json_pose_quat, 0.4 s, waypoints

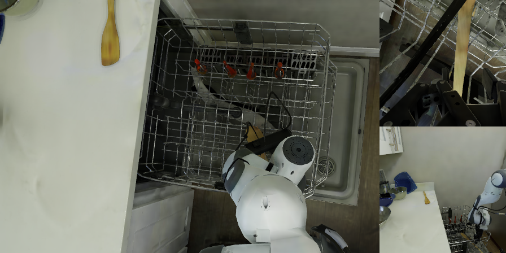R 398 28 -313, -23 17 -96, 40 -88 -25, 47. Camera 455 0 856, 8 25 -96, 3 -97 -25
{"arm": {"position": [0.398, 0.028, -0.313], "rotation": [0.109, -0.965, -0.220, 0.097], "gripper": 0.047}}

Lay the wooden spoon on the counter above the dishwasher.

{"arm": {"position": [0.393, 0.036, -0.361], "rotation": [0.116, -0.964, -0.223, 0.092], "gripper": 0.048}}
